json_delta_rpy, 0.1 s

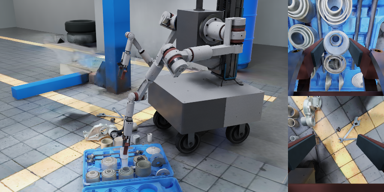R 396 -402 360, 28 1 -96, -1 -100 -1, 78. L 554 234 135, 14 -2 -99, -16 -99 -1, 46. Camera 935 1620 980, -32 -88 -34, -94 34 0

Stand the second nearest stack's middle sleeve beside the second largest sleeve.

{"left": {"position": {"x": -1.3, "y": -3.1, "z": 5.5}, "grip": 0.46}}
